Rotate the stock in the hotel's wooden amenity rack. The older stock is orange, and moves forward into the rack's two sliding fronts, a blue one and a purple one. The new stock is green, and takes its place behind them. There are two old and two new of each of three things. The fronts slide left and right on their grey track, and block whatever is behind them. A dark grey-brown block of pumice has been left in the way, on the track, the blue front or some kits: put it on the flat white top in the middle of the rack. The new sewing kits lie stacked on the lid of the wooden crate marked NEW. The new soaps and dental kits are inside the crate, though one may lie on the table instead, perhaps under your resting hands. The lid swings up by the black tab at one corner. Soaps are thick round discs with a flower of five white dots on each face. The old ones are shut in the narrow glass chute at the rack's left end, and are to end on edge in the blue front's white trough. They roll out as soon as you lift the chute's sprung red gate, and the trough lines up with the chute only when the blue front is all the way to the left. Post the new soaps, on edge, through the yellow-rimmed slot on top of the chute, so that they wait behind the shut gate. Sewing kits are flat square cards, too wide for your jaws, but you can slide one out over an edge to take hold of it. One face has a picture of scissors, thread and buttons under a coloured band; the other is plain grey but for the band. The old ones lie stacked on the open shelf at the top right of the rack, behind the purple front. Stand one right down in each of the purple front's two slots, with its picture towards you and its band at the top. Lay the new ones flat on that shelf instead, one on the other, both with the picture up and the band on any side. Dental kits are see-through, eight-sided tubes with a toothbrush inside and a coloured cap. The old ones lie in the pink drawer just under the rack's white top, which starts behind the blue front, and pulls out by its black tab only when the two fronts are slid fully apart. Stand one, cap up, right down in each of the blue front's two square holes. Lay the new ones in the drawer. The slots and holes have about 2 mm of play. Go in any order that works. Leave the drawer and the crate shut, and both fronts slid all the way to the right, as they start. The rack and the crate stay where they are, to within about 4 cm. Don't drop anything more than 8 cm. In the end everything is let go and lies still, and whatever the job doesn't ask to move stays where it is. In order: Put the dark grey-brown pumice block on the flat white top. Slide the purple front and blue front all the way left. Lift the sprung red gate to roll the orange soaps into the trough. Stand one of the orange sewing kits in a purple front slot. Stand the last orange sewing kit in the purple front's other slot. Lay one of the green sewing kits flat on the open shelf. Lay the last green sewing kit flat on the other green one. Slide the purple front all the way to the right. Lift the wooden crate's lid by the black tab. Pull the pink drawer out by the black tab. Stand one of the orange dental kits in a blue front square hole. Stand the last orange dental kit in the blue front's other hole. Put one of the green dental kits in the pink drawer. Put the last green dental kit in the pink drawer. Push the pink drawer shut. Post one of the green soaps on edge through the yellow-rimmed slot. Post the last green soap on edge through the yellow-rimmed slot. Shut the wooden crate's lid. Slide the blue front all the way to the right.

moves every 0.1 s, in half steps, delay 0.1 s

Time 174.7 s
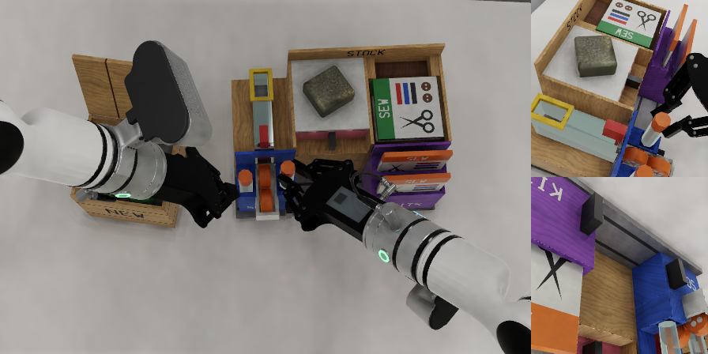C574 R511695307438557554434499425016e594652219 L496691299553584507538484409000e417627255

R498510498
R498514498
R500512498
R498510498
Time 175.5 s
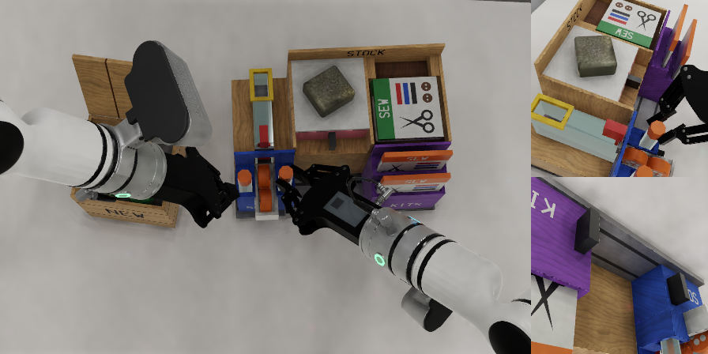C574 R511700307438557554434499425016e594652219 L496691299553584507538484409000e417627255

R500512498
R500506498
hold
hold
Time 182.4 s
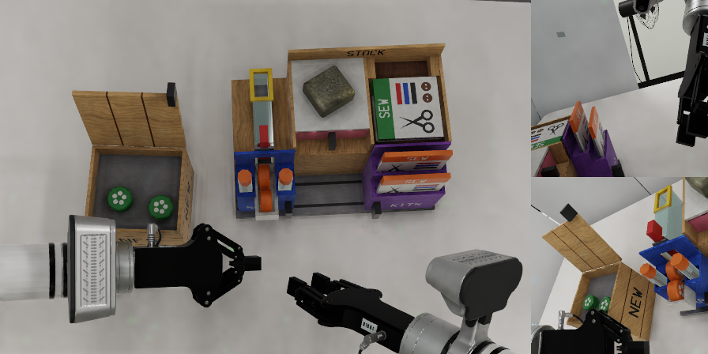C574 R516693275431559542571567524031e620624222 L505699281595531510501528404000e424653224

L514500493502500492500
L514502493502500492500
L514500493502502494500
L514498493502502494500
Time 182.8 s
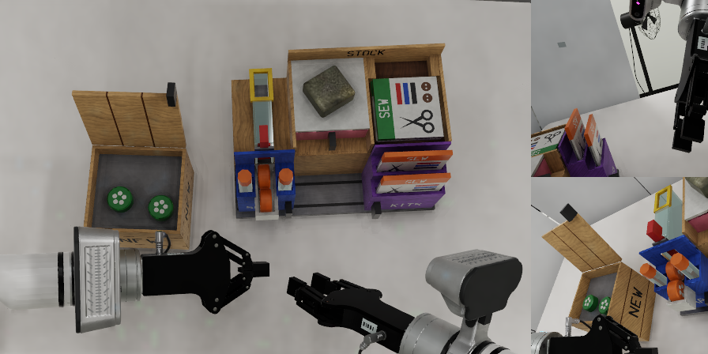C574 R516693275431559542571567524031e620624222 L508699280596526510503529404000e427654224

L510498496
L506498498
hold
hold
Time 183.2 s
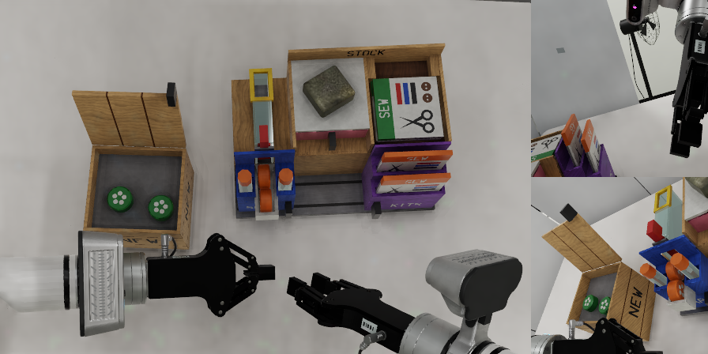C574 R516693275431559542571567524031e620624222 L509699279597524510503529404000e428655222

hold
L484506503496484498500
L466516504490468498500
L454528502486460501500
L454526502488460501500
L454526502488462499500
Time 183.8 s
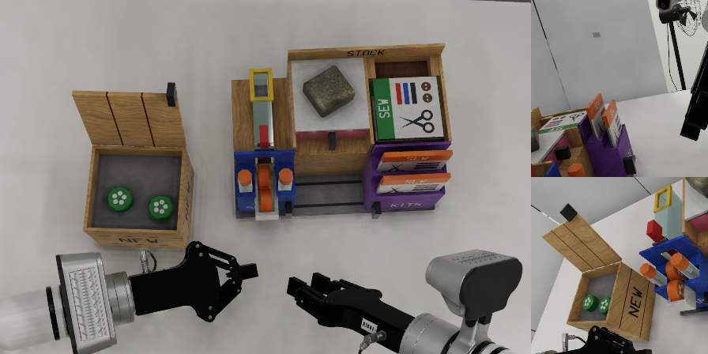C574 R516693275431559542571567524031e620624222 L503702280593524529523524406000e428656210

L454526502486462499500
L456524504486460499500
L456524502488460501500e519488427
L456526502488462501500e517486433
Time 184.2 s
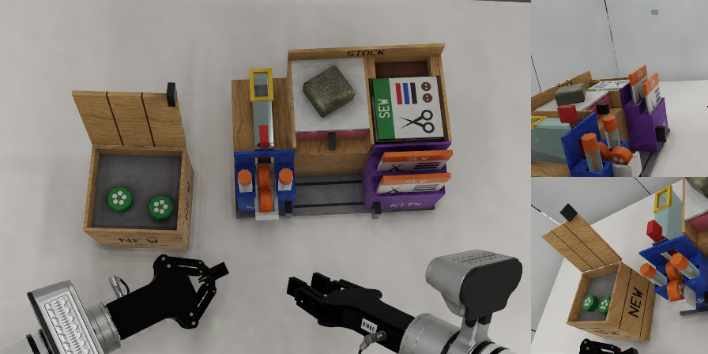C574 R516693275431559542571567524031e620624222 L493707281580527553551514415000e434656193

L450524502488460501500
L452524502486460499500
L458524500486462499500
L456524502488462501500
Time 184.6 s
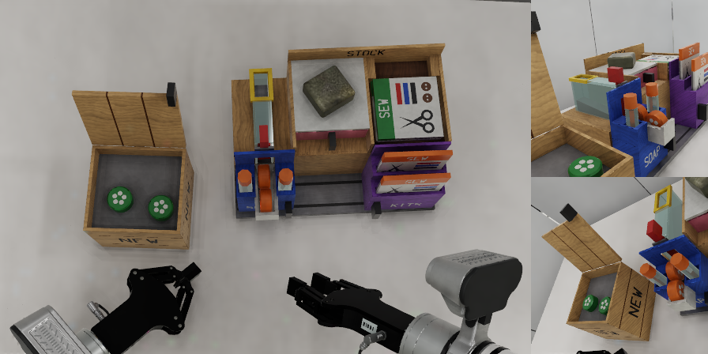C574 R516693275431559542571567524031e620624222 L484711282565532569570508429000e439653183

L458524502488462499500e528482461
L456524502488460499500e524482465
L448524500488460501500
L463526512490466500500
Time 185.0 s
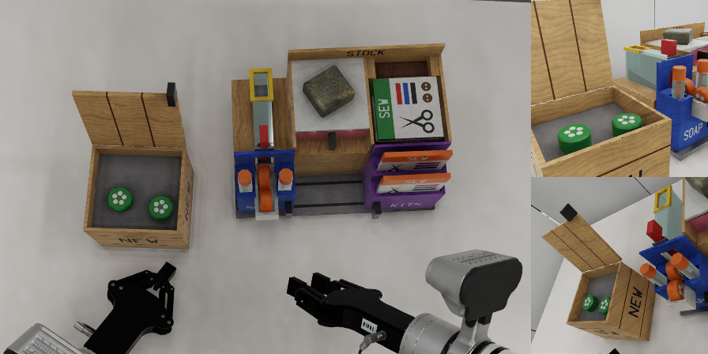C574 R516693275431559542571567524031e620624222 L475716283545538581587503451000e446651176

L481524525492474498500
L500518534496488498500e497512518
L508514538e475516527
L505506524
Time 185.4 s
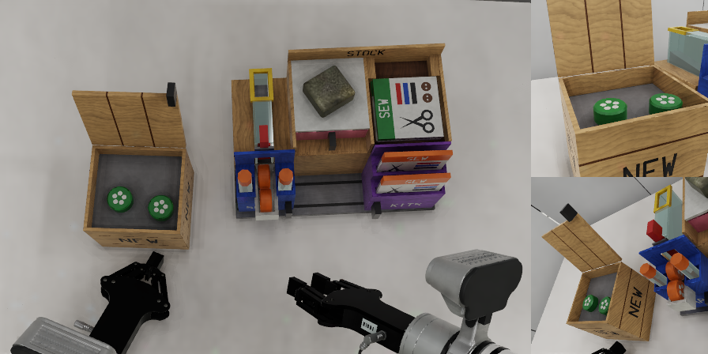C574 R516693275431559542571567524031e620624222 L472720288533542585593500464000e451651177

L495504516
L487502521
L483500525e463506516
L483498521e463504514
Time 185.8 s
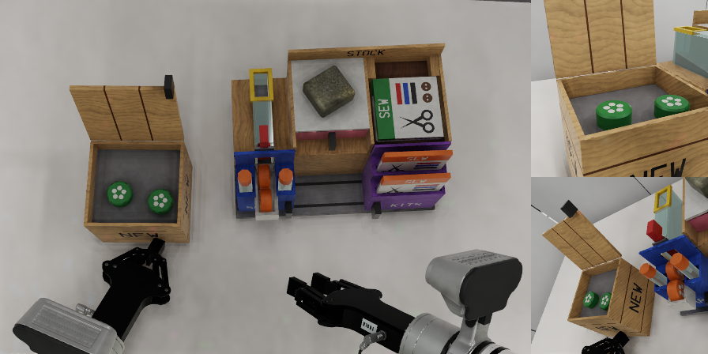C574 R516693275431559542571567524031e620624222 L471721293533542585593500463000e447653180

L487500515
L490500508
L492500508
L488500509
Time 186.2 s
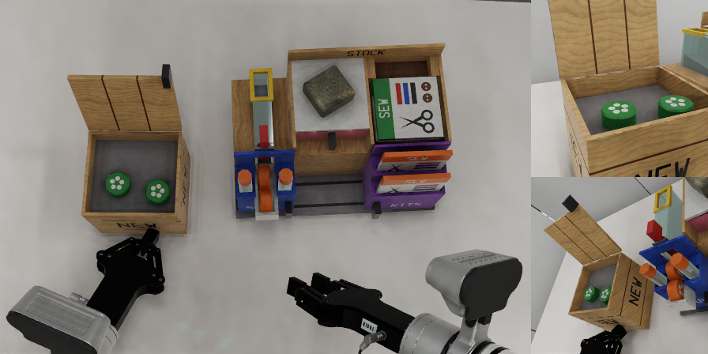C574 R516693275431559542571567524031e620624222 L470721295533542584593500463000e442654182

L486500511
L489502513e476500511
L490502510e476500509
L492500504
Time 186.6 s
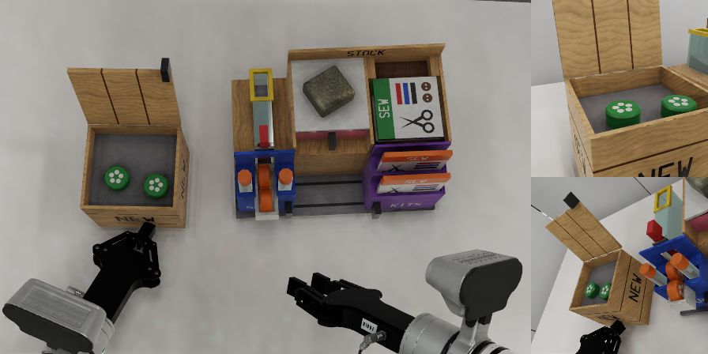C574 R516693275431559542571567524031e620624222 L468721297533542585593500463000e440654184

L494500502
hold
hold
hold
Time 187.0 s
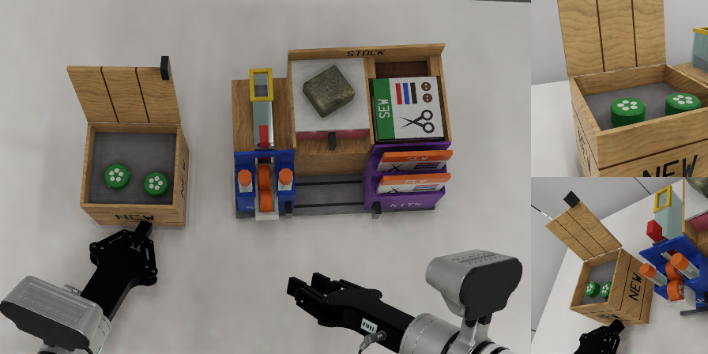C574 R516693275431559542571567524031e620624222 L467721297533542585593500464000e437653184

L495488474
L488476449498502502500
L470452447492516506500
L456428464490532510500
L445416475495540516536
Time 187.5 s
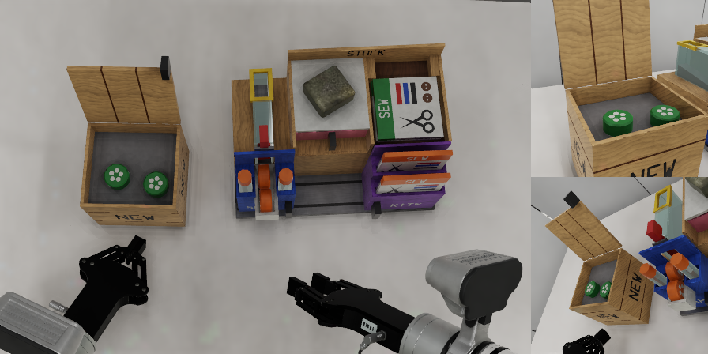C574 R516693275431559542571567524031e620624222 L466712290539544581590498457000e427646180

L447416474493540518536e352382545
L455422478491540516528
L459426482495542520509
L463440490491538518500
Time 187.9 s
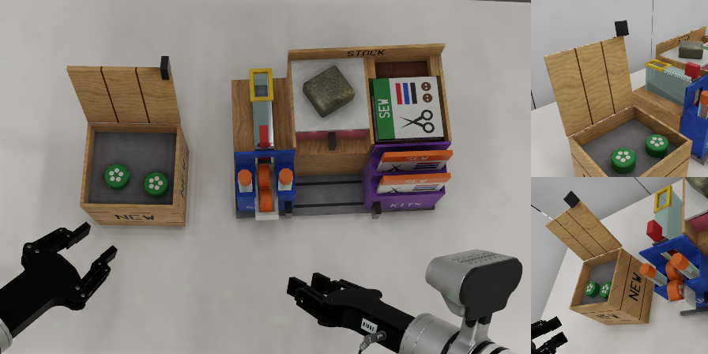C574 R516693275431559542571567524031e620624222 L457695286555551566575503434035e398624189

L472452497489536519500
L474468511489532523500
L477480519487528525500
L483496527485528529500
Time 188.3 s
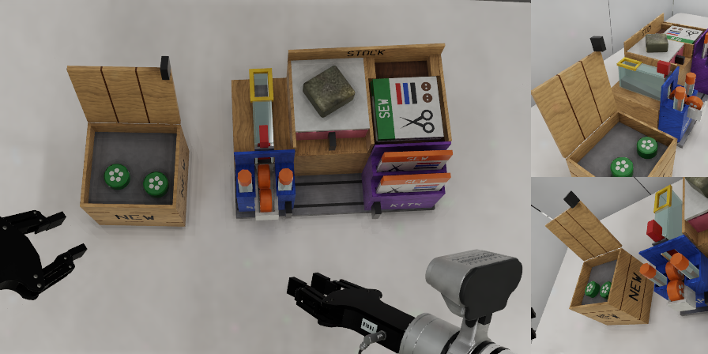C574 R516693275431559542571567524031e620624222 L453686287562564547558504418035e389606204

L486508537487526531500
L492516548489524531500
L496524552487524531500
L502522550489524529500
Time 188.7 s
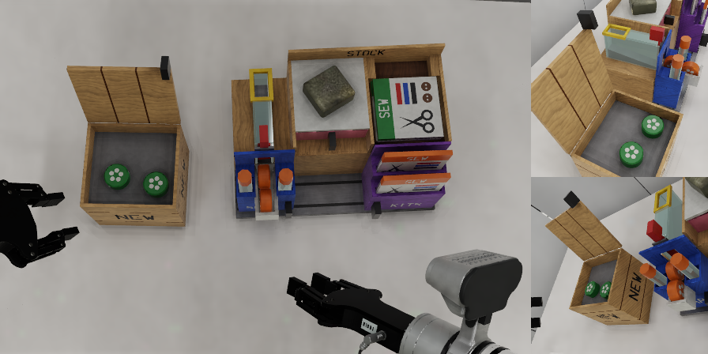C574 R516693275431559542571567524031e620624222 L450690293553580528543503410035e390596226

L508518542491520524500
L507516532491514518500
L505508518494508510500e520514535
L505510512496508508500e517516527
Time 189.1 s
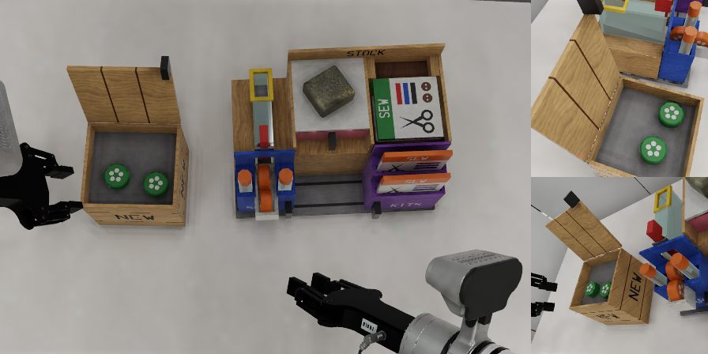C574 R516693275431559542571567524031e620624222 L450693301543589517532503405035e396596243

L498516510494508510500
L501512514494508508500
L505508514496506506500
L502510508496504508500
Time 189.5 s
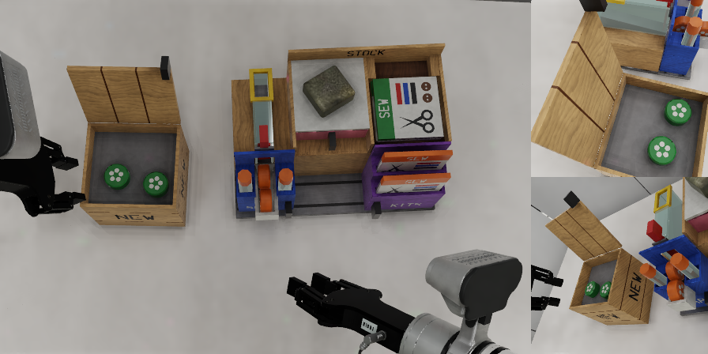C574 R516693275431559542571567524031e620624222 L450695304538592512527502404035e400598248

L500508508496504508500
L498508510496506506500
L498508508496506506500
L502506502
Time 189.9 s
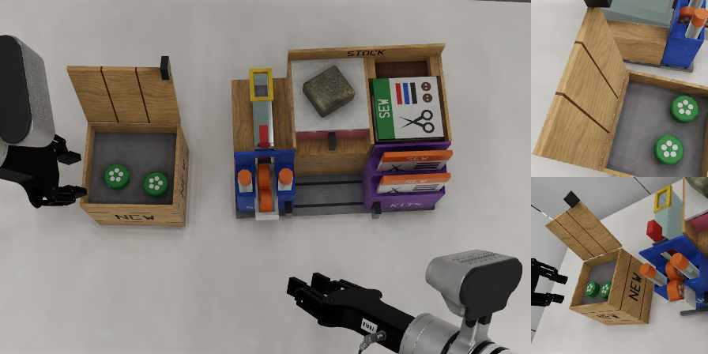C574 R516693275431559542571567524031e620624222 L450696306534594509524500403035e403598252

hold
hold
L496502500
hold
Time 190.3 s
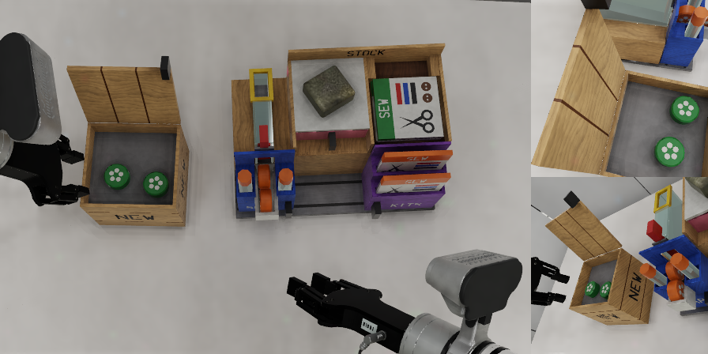C574 R516693275431559542571567524031e620624222 L451697306533594508524500403035e405599254

hold
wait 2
R482494499504498498500 L528502507
R464488498510494496500 L559504515
R462484498510492498500 L561502515
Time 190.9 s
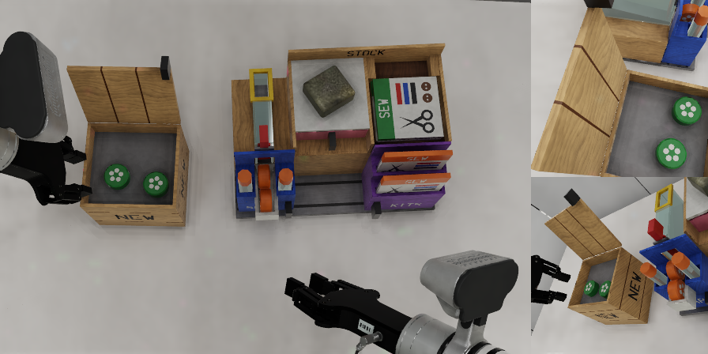C574 R514693275431559542572565526031e619626223 L453697307532594508524500403035e406599255

R482492499 L536518506
L514536503
L512540501
L508538500
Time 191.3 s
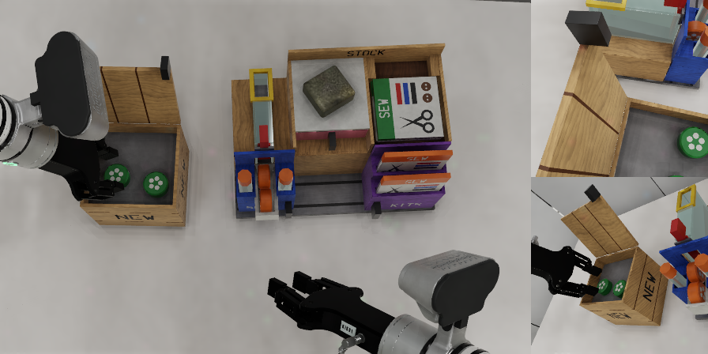C574 R511691275431558543571564529031e617628224 L460702309532594508523500403035e410602259

L504522498500500498464
L502508498500498498464
L500502500500498500472
L500502500500500500472
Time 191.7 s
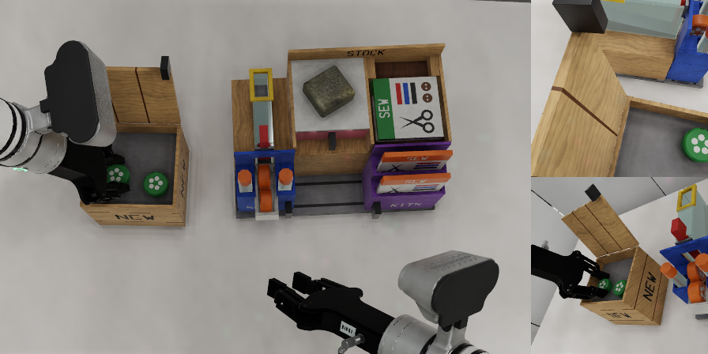C574 R510691275431558543571564529031e617628224 L461705309533594508524500403029e411605259

L500502498500500500472
L500472498
L502444498
L516444491507504488490e467488472
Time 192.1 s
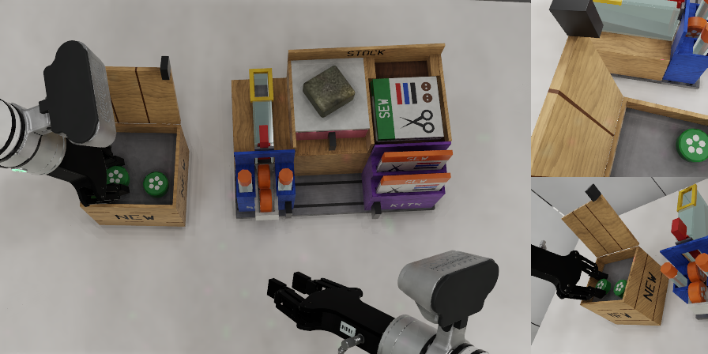C574 R510691275431558543571563529031e617628224 L461700308533594508524499403029e409604257

L531464477513508477490e452510450
L528492455513506473490
L536490458515506471490
L544494458517506469490
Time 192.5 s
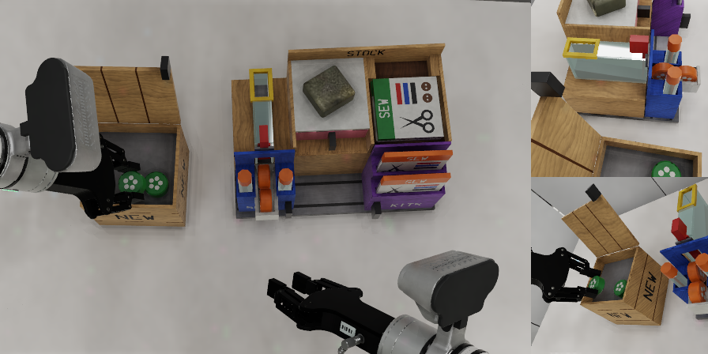C574 R510691275431558543571563529031e617628224 L469695302548586514518506402029e402605249

L550496458517508469490
L554500453515508467490
L560500455515508467490
L562504453515508467490
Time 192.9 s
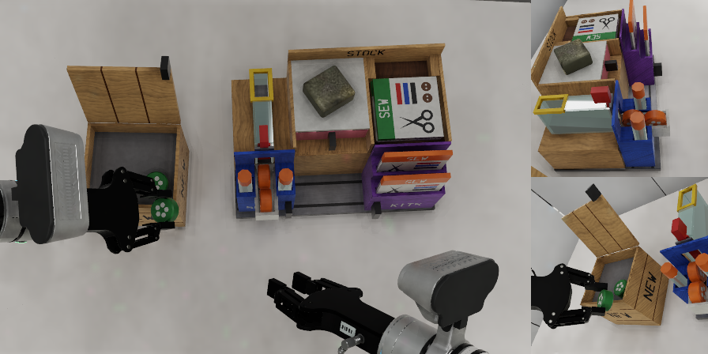C574 R510691275431558543571563529031e617628224 L479694294567572520512516402029e396615236

L566500455515508467490e517594427
L564504457513506467490
L558508461511508471490
L547504470507504478490
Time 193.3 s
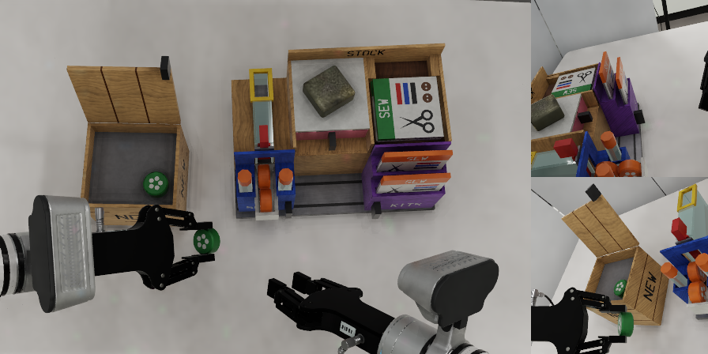C574 R510691275431558543571563529031e617628224 L491695286582554522508526404029e400632224

L539500482505502484490
L533504484505504488490
L528504491506504490490
L524502491504502492490
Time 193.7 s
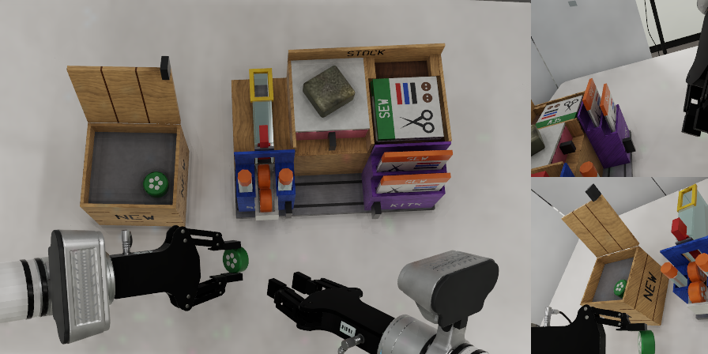C574 R510691275431558543571563529031e617628224 L498696282587544521507531405029e405640219

L518500493502500492490
L514502495502500494490
L510502498502500494490
L512500495
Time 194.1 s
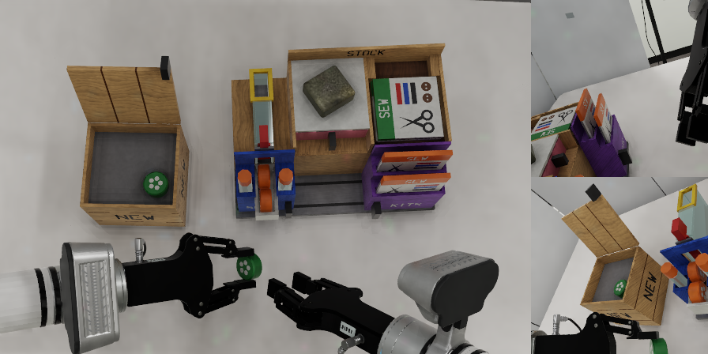C574 R510691275431558543571563529031e617628224 L502697280590539521507533406029e408643218

L512500495502500496490
L512500495502502496490
L506502498
hold
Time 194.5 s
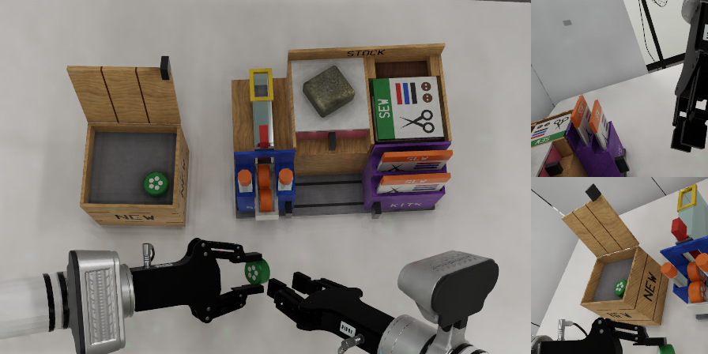C574 R510691275431558543571563529031e617628224 L504698279591537520507534406029e410645217

L500496504
L500496504
L500496502
hold
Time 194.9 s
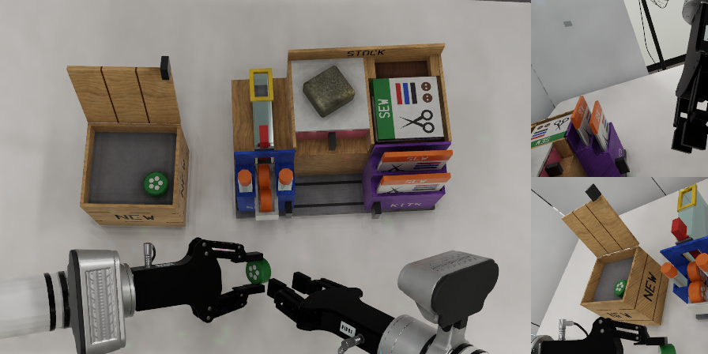C574 R510691275431558543571563529031e617628224 L504697279591537520507534406029e410645217

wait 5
R490510508
R483520513498502500500
R479520513
R480514509
R486510509
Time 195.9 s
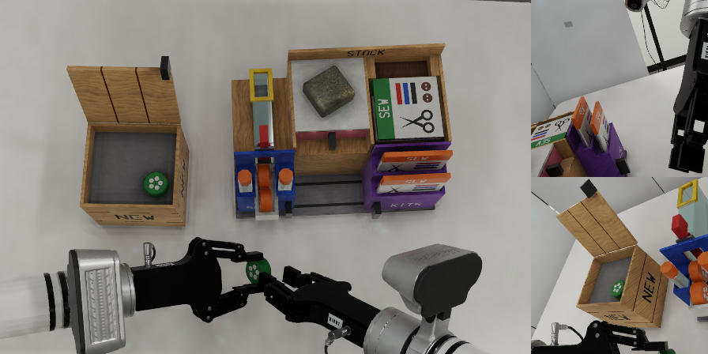C574 R507695277431559543572564529031e614631226 L504697279591537520507533406029e410645217

R490510506
R490510506
R490508504
R490508504
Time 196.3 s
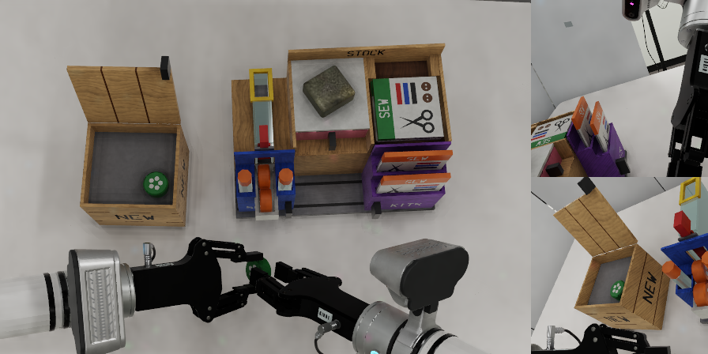C574 R505697278431559543572564528031e612634228 L504697279591537520507533406029e410645217

R490508506
R494504504
R498502502500500500468
R500502500500500500468
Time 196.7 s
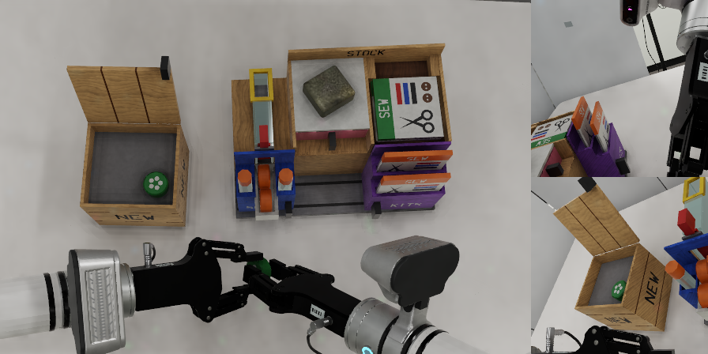C574 R504698279431558543572564529025e611635229 L504697279591537520507533406029e410645217

R500502500500500500480
R502502500500500500486
R502502500500500500486
R502502500498500500486
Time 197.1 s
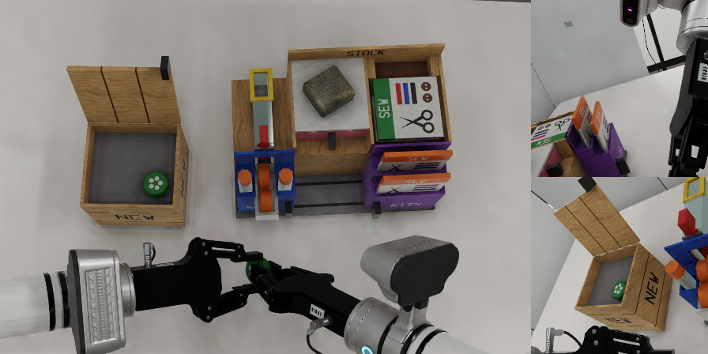C574 R504698279431558543571564529014e610635229 L504697279591537520507534406029e410645217

hold
hold
hold
hold
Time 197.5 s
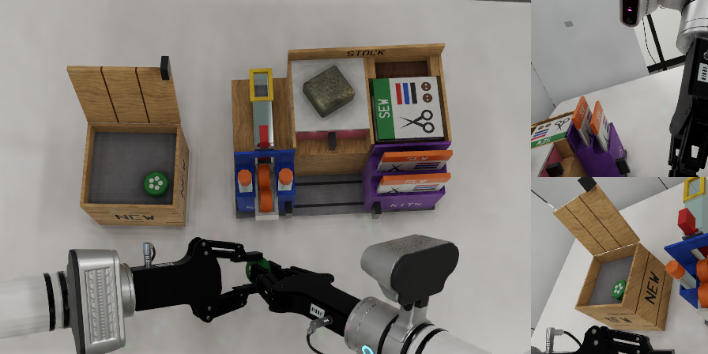C574 R503698279431558542571564529014e611635229 L504697279591537520507533406029e410645217

L500500500502500500514
L500500502502500500514
L500500502500500500512
R498496502
hold
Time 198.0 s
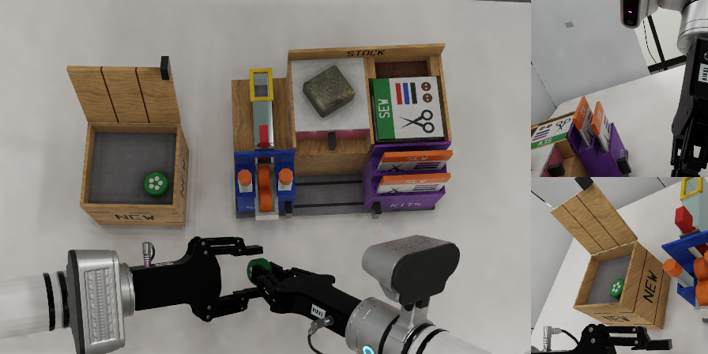C574 R504698279431559542572564528014e611634229 L504697279591536520507534406041e410645217

hold
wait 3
R502498500 L472490501498498500500
R506496498 L444480505496496498500
R506494496 L430478507496494500500
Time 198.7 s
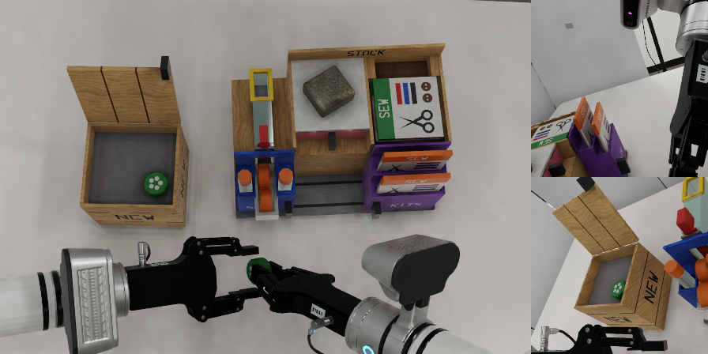C574 R504697279431559542571564528014e611634230 L501696279591536520508533406041e409644217

R499482514504502492490 L441488525490490500500
R494470534507504482490 L450492548486484499500
R484460543509504480490 L455490562486482499500e499496518
R485474525505502488490 L472492539492488500500
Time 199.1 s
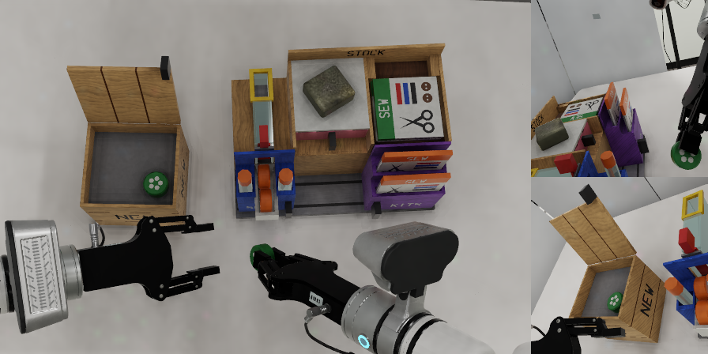C574 R504693284437563546577557528014e608633235 L489693286589537526517525405041e405641217

R485476527505502486490 L474494537492490500500
R488472539505506480490 L464494548488486499500
R478460547509504480490 L453488564488482499500
R483476527505502488490 L470492539492490498500
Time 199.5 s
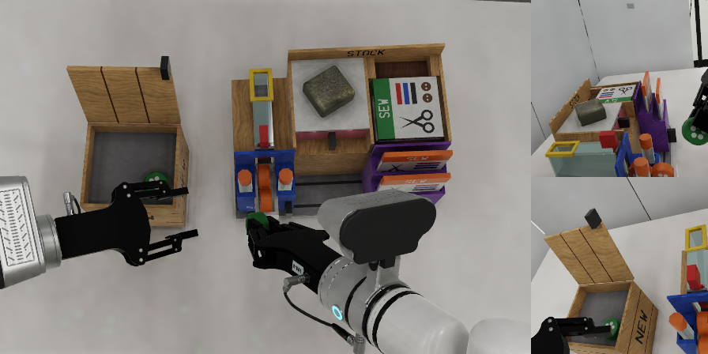C574 R502687293449569551586543527014e598630249 L482692297586539532528515405041e405639221

R489482533505504488490 L470492541492490500500
R494484546505506482490 L464492550488486499500
R487476555507506480490 L455488564488482499500
R487484533505504486490 L470490541492488500500
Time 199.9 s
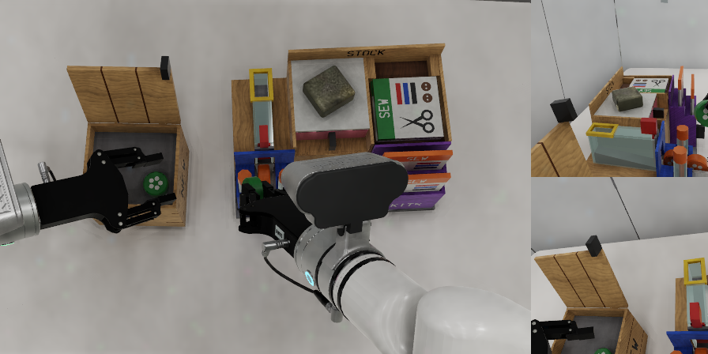C574 R501684300458572556591534525014e589627257 L476690305584541536536509407041e404637225

R490488539507504486490 L489492517
R495490558507508480490 L498498502e504506502
R493484562509508480490 Le506508500
R489488559509508480490e431486519
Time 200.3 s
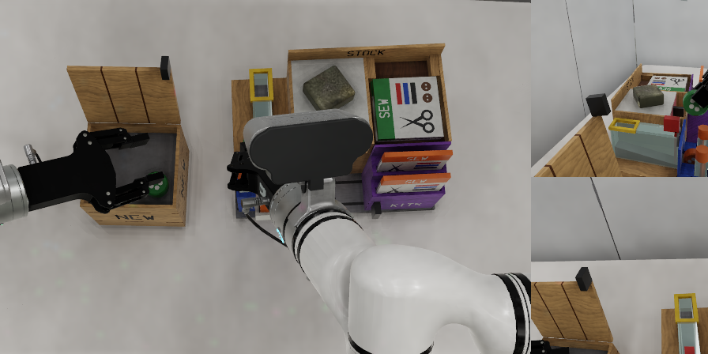C574 R501681311471573561596520521014e577622264 L473689309582542538539507408041e404636227

R493494562509510478490e429488513
R493494554507508482490
R496510548505508488490
R502524546504508492490
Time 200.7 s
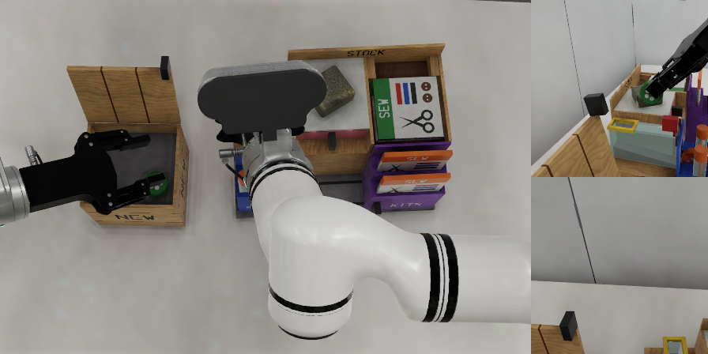C574 R501680326487572568599505513014e565619267 L473689309583542538539507408041e404636227

R504526536504506494490
R501520530504504496490
R501516522
R501518512500502498490
